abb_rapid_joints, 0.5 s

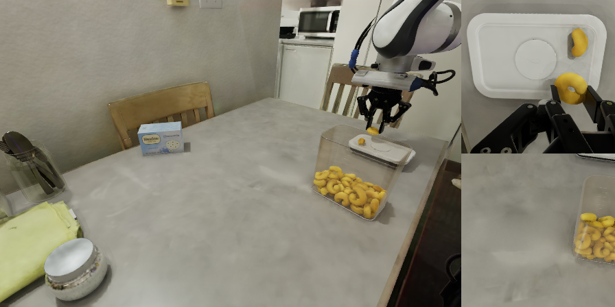R joints -23 27 -10 -118 7 144 55, 484 -332 74, -2 -1 -100, 99 -10 -2, 32. Camera 350 437 374, 60 -61 -51, -72 -70 -2
MoveAbsJ [-23.4,27.0,-10.5,-118.1,6.5,144.0,55.4], vmax, fine, tool0;
g_MoveTo 31.7;

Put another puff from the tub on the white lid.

MoveAbsJ [-24.1,29.1,-9.4,-117.6,8.4,146.3,54.6], vmax, fine, tool0;
g_MoveTo 31.8;
